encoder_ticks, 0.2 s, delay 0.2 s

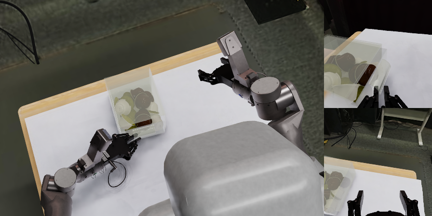R joints -8 15 2 -126 6 61 8, 464 -237 258, 80 12 -59, 17 -99 3, 70. L joints -14 25 40 -61 -19 -20 -47, 411 26 74, 28 -92 -27, -96 -29 0, 10. Camera -42 119 1208, 41 -16 -90, -37 -93 0
1957,2219,2069,618,2119,2742,2144,70,1893,2337,2498,1352,1832,1816,1513,10

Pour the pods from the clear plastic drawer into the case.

1950,2377,2000,648,2171,2660,2280,47,2004,2412,2498,1219,1839,1801,1555,0
